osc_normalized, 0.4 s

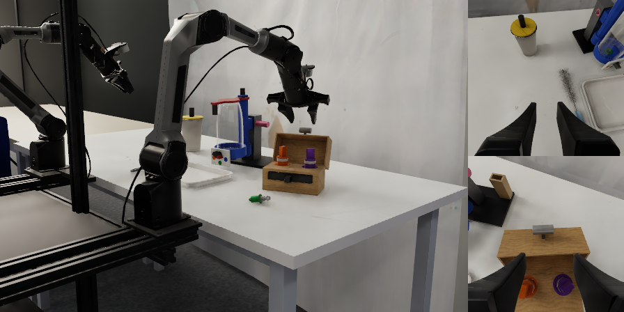R 478 -254 186, 59 23 -78, 39 -92 3, 56. L 245 278 248, 67 -4 -74, -9 -100 -3, 25. Camera -523 -1103 349, 65 73 -20, 75 -66 0

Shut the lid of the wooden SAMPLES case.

[0.065, 0.039, -0.023, 0.012, -0.003, 0.032, -0.12, 0.000, 0.000, 0.000, 0.000, 0.000, 0.000, 0.48]
